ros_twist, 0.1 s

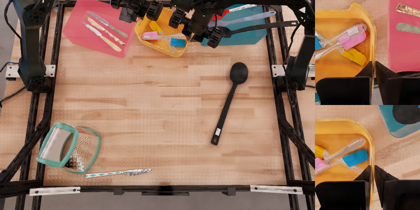R 145 -93 105, 6 12 -99, -43 -89 -14, 3. L 237 81 107, 6 -19 -98, 43 89 -14, 3. Camera -300 27 831, 27 0 -96, 0 -100 0

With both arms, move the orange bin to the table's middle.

right_twist: {linear: {x: -0.240, y: -0.002, z: 0.008}, angular: {x: 0.02, y: 0.02, z: 0.01}}
right_gripper: {position: 0.000}
left_twist: {linear: {x: -0.242, y: 0.004, z: 0.006}, angular: {x: 0.00, y: 0.00, z: 0.00}}
left_gripper: {position: 0.000}
